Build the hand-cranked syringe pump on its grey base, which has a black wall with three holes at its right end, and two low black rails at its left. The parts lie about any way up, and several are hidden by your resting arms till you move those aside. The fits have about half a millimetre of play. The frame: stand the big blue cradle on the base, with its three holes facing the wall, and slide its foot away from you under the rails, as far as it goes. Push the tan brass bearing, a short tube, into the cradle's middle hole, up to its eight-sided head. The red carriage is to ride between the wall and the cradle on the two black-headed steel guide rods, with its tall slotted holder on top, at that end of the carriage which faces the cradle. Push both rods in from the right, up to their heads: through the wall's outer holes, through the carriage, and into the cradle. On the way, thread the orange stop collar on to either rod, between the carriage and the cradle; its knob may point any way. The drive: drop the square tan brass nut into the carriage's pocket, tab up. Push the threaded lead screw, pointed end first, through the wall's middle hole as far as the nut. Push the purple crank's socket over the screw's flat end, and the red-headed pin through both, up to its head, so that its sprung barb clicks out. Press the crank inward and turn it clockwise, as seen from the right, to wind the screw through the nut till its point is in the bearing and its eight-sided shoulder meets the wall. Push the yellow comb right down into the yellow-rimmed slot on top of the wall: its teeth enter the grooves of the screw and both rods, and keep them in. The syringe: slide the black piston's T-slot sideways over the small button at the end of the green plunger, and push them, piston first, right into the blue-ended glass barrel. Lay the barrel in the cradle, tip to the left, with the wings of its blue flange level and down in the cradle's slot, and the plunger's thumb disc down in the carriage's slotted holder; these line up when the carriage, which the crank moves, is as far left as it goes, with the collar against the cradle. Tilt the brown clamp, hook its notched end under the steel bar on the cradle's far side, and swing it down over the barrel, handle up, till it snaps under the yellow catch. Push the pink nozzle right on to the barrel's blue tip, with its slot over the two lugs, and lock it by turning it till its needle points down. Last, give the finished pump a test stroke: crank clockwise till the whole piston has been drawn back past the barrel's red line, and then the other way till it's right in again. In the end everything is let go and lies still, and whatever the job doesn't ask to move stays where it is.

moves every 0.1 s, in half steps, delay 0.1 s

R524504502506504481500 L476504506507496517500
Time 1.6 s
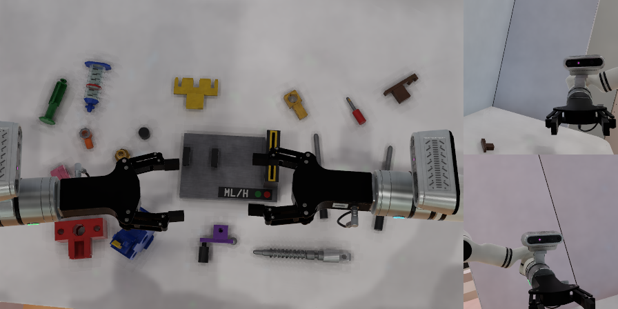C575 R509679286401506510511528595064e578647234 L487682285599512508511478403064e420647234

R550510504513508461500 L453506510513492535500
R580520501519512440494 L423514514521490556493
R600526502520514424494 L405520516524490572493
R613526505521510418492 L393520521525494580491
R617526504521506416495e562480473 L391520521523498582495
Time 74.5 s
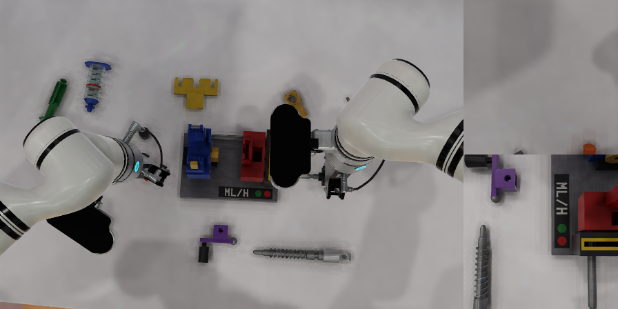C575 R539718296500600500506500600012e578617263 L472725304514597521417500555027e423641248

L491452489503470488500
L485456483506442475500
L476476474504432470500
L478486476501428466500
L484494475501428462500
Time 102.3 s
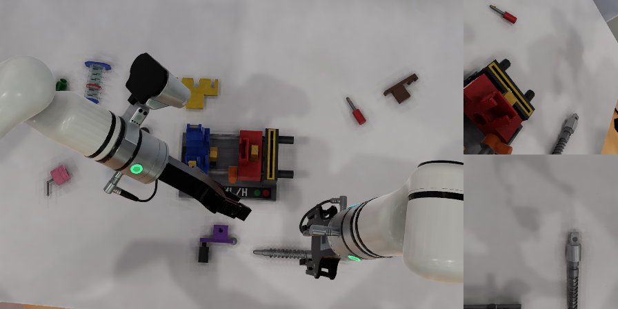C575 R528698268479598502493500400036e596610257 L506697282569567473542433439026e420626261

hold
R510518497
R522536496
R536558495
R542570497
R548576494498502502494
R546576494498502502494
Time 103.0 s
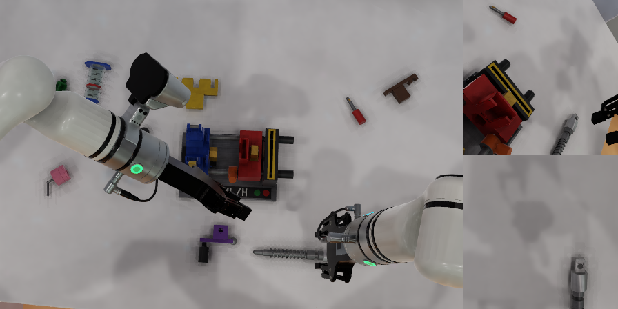C575 R536712267479598501494500400035e600616250 L506697282569567473542433439026e420626261

R530570498500504500495
R510562497
R496546496
R496534498
R496518500498500502478
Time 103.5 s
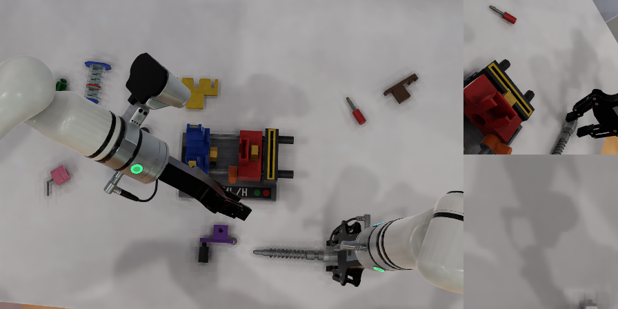C575 R540726267479598502493500400031e602623245 L506697282569567473542433439026e420626261

R498506500498500500478
R498500498500502500487
R498500500500500500491e502508494
R500500498500500500491
R500500500500502502491
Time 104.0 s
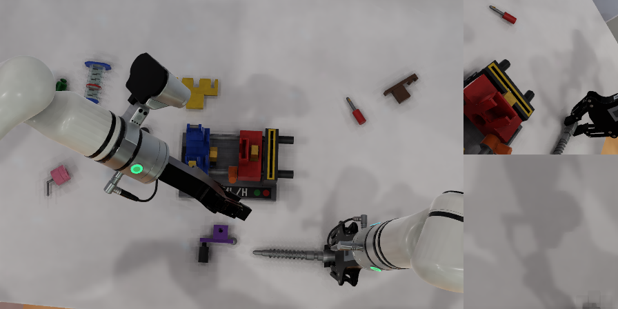C575 R540727267479598501493500400019e601624245 L506697282569567473542433439026e420626261

hold
hold
hold
hold
R500476502
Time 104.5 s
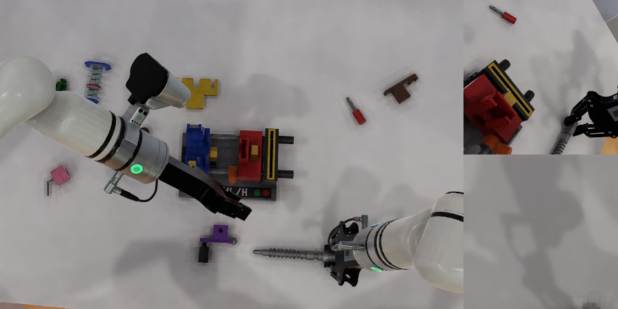C575 R540727267479598501492500400019e602623245 L506697282569567473542433439026e420626261

R500454504
R513438531
R525430554
R537440589502500502490
R547456605500500504490
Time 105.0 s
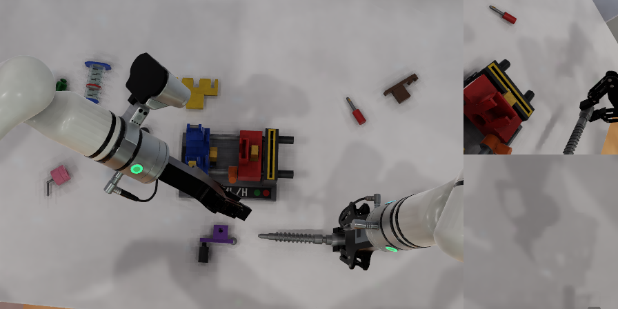C575 R544713277478597501495500400019e603616248 L506697282569567473542433439026e420626261

R549478612500502506490
R541494609500502506490
R525516582
R507526558498500504490
R486536525
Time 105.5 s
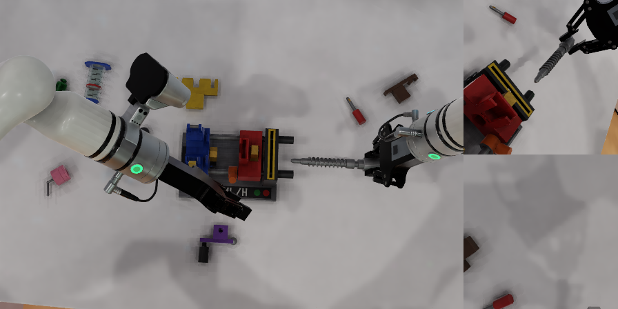C575 R555713301475597502495500400019e598614254 L506697282569567473542433439026e420626261

R475538510
R476524502
R494508502
hold
hold
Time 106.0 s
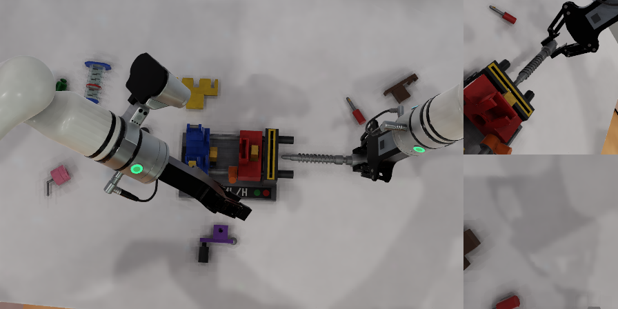C575 R551718302474597501494499400019e592618256 L506697282569567473542433439026e420626261

hold
R494500502
R488500501
R486500501
R486500499
R484500501
R486500499
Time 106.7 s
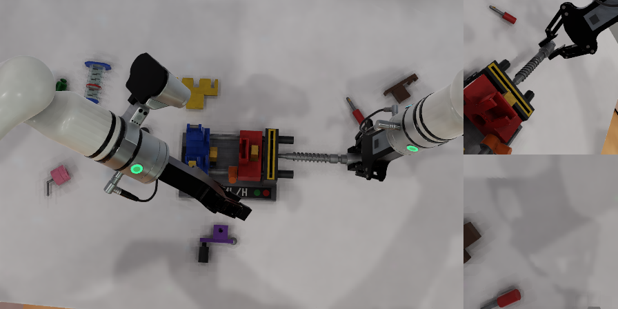C575 R549718303474597501494500400019e591618257 L506697282569567473542433439026e420626261

R486500501
R488500501
R488500501
R488500501
R486500499
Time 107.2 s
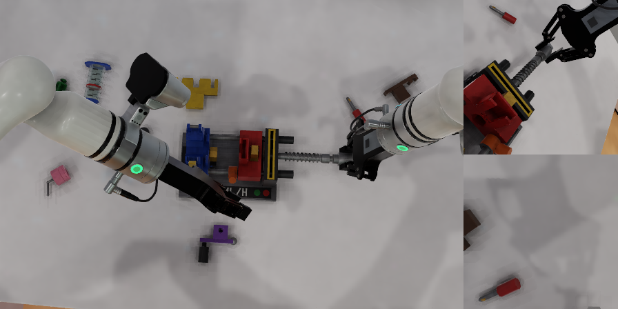C575 R546718303474597501494500400019e590618258 L506697282569567473542433439026e420626261

R486500499
R486500501
R484500501
R488500501
R484500499
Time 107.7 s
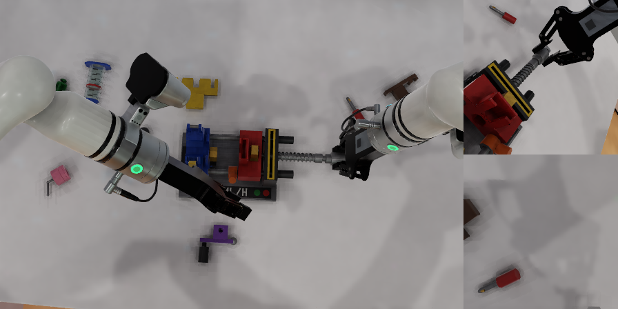C575 R543718303475597501494500400019e588618258 L506697282569567473542433439026e420626261

R480500500
R480500500
R484500501
R484500501
R486500499
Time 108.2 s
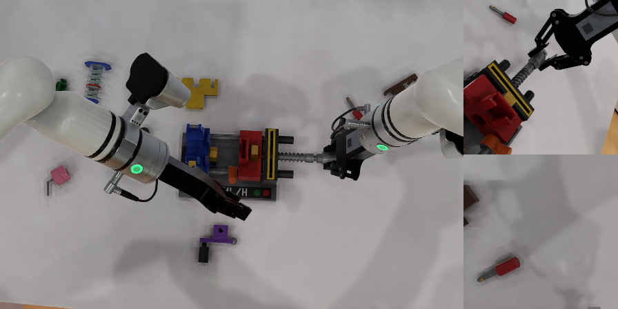C575 R539718303474597501494500400019e586618259 L506697282569567473542433439026e420626261

R486500499500500500506
R486500501
R486500501
R488500501
R486500501
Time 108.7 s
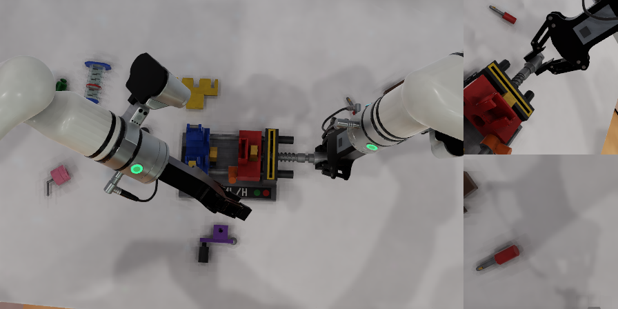C575 R537718303474597501494500400019e584618260 L506697282569567473542433439026e420626261

R486500501
R486500501
R486500501
R486500501
R486500501
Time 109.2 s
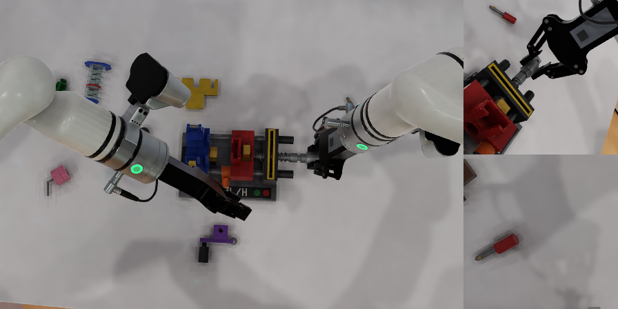C575 R533718303474597501494500400019e582619261 L506697282569567473542433439026e420626261

R486500501
R486500501
R486500501
R484500501
R486500501
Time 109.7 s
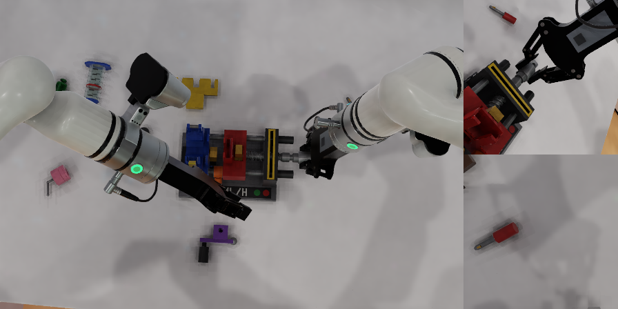C575 R530718304474597501494500400019e580619262 L506697282569567473542433439026e420626261

R486500501
R486500501
R486500501
R486500499
R486500501
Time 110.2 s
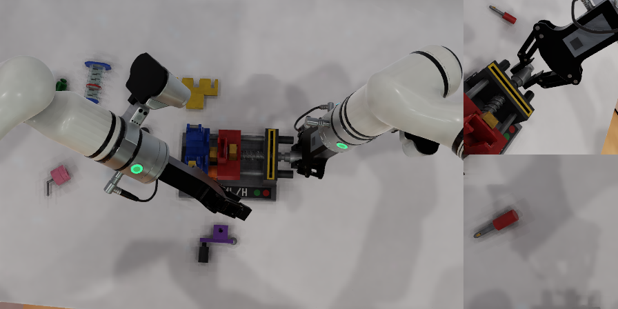C575 R528718304474597501494500400019e578619262 L506697282569567473542433439026e420626261

R486500501
R492500499
hold
hold
hold
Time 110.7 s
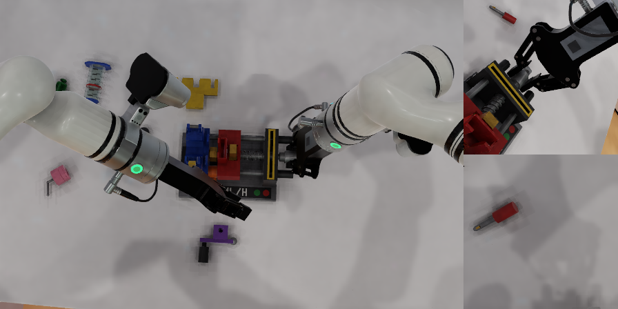C575 R526718304474597501494500400019e577619263 L506697282569567473542433439026e420626261

R498500500500500500514
R498500500500500500507
hold
hold
hold
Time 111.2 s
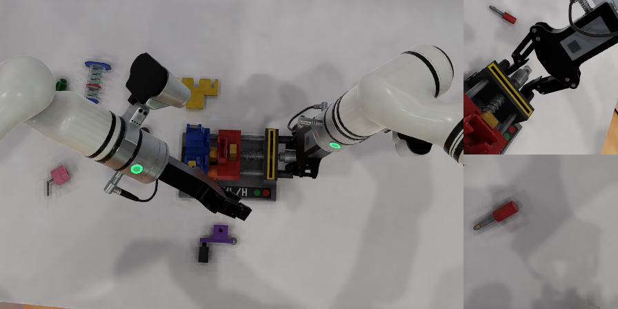C575 R526718304474597501494500400026e578618263 L506697282569567473542433439026e419626260

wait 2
R506480500 L493488517490482495500
R512458499 L489476533479464488500
R525440488498518496500 L478468554466448483500
R534432479495538492500 L475462560460442477500
R527448468493556491500 L476464554464450477500
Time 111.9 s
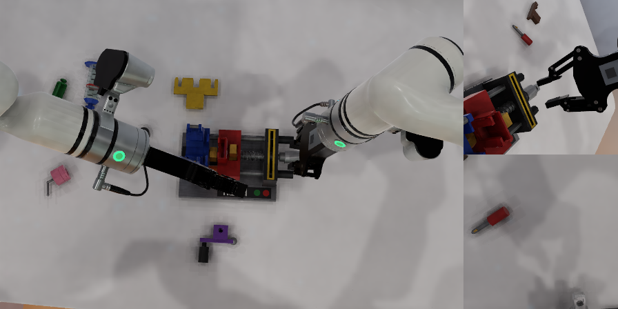C575 R528707300476597502480497402026e582613263 L504690291584553486547417471026e416629256

R515462467493570489500 L479472542468460479500
R489478463493572489500 L490484523481478488500
R477486470495572488500 L496496504494494497500
R459494465497572492506
R451498464499572492506e443526513
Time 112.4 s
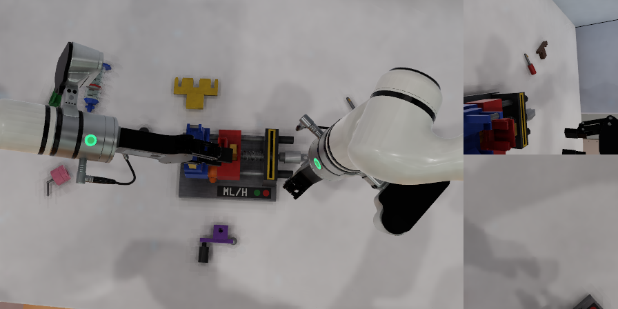C575 R525701291488599508420495441027e580610265 L501686297590544495543410491026e413631253

R439506465502570494510e425536510
R429512464504570496507
R417520467504558496507
R409528469504544496500
R424524476502530498500
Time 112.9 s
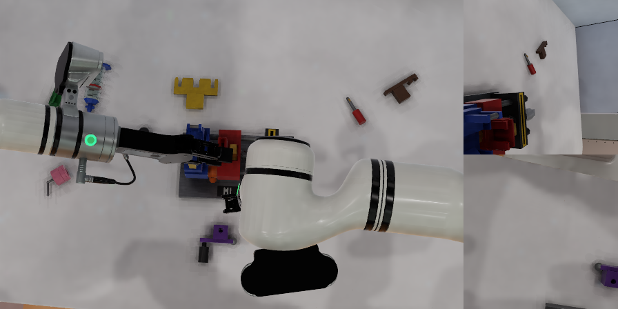C575 R506705283500599514400500499039e561616266 L501686297590543495543410491026e413631253

R440520481502520500500
R471510494502510500500
R488502495
hold
hold
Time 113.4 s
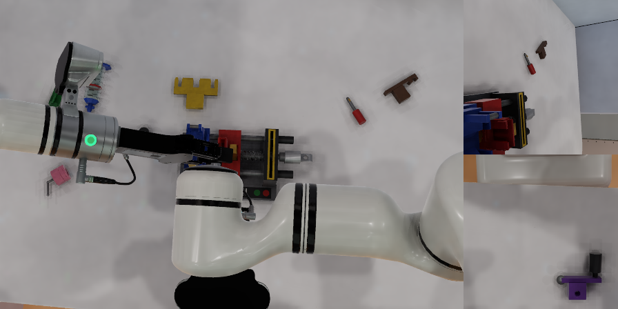C575 R498708281501599515400500507040e549619264 L501686297590543495543410491026e413631253

hold
R502516498
R501534492
R501556486500500500494
R499568482500502500494
R499564488500502500495e487518487
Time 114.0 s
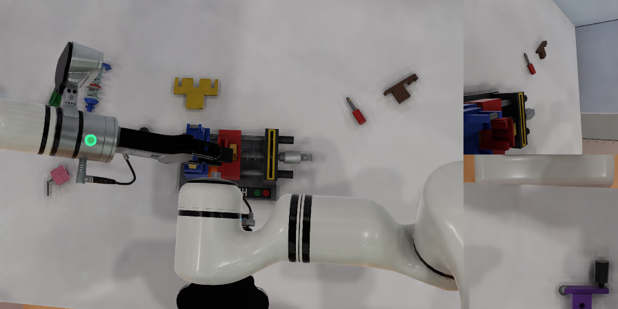C575 R499718279501599515400500507035e549622262 L501686297590543495543410491026e413631253

R498554496e487508493
R498536502
R498528500
R498516498500500500476
R500506500500500500476
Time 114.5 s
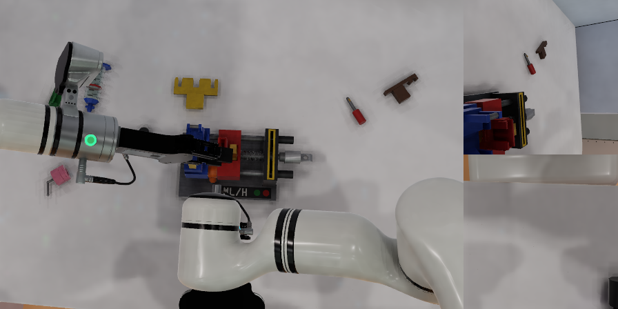C575 R499727278501599515400500507025e546625260 L501686297590543495543410491026e413631253

R500502500500500500486
R500500502500500500489
R500500500500500500489
R500500500500500500489
hold
R500500500
R500500500
R500500500
R502478502
R504454502500496500490
R526430518498478498490
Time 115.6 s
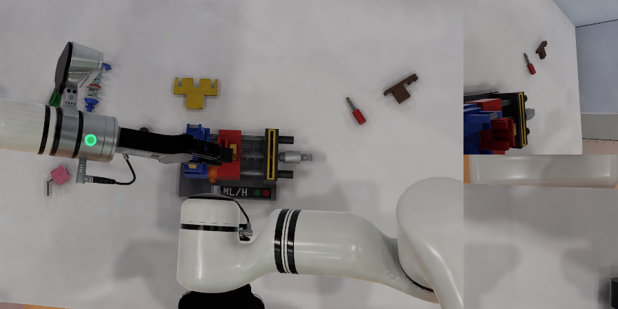C575 R498723278501599515400500506022e550623261 L501686297590543495543410491026e413631253

R549418532498460496490
R572424550498442496490
R581436554496424496490
R585458555496422498490 L503516486512504501500
R578474548496422500490 L506532473524506502500
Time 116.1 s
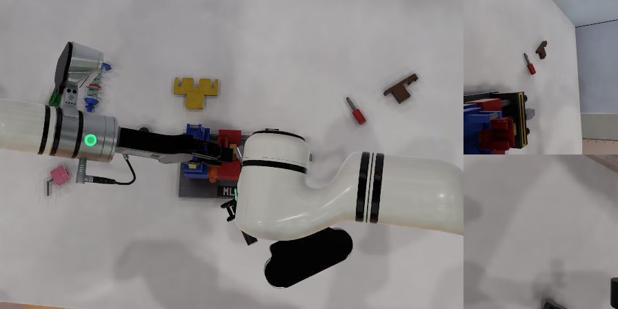C575 R514706288496599510416502446022e566612267 L501687296590543495543410487026e413633250

R576490544496422502490 L510558455539510505500
R576496546498422502490 L513574441549514506500
R578512546500424504490 L514584431553516508500
R580526546500426504490 L516586428557516509500
R565538537498448504490 L516582430555516512500
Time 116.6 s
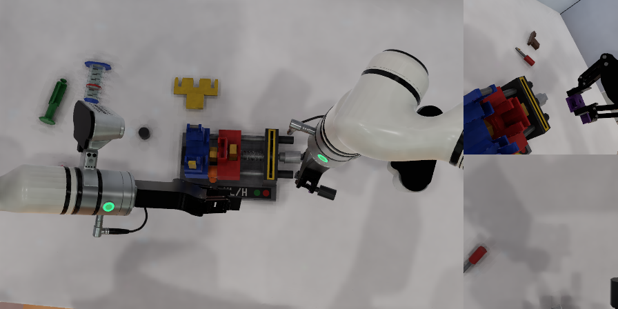C575 R534708299490599503479501402022e579609266 L504704281587549504542430443026e411641234

R542544529498466504490 L517578434551514512500
R505546510498482502490 L514560451539510509500
R482544501 L513546461527508506500
R480524498 L507522483514504503500
R492506499 L503508492
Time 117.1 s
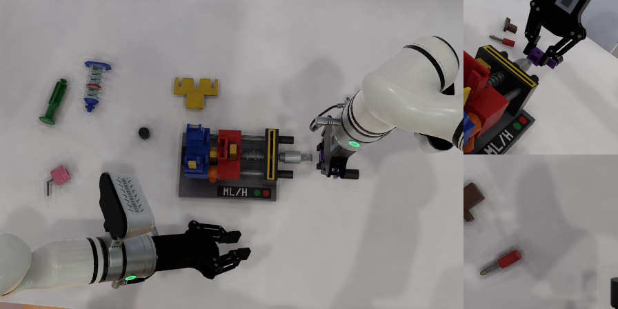C575 R537718303488599500494499400022e578614264 L507717270584552512540455420026e414648220

hold
hold
hold
R494500500
R488500501498498500490
R490500501
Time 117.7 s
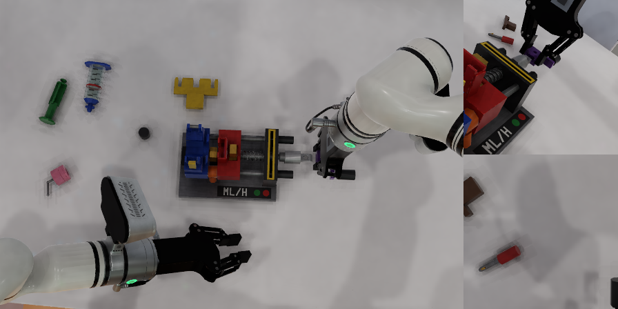C575 R536718304488599500495499400022e576615265 L507718270584553513540455420026e414648219

R488500499
R486500497
R490500499
R490500499
R488500499
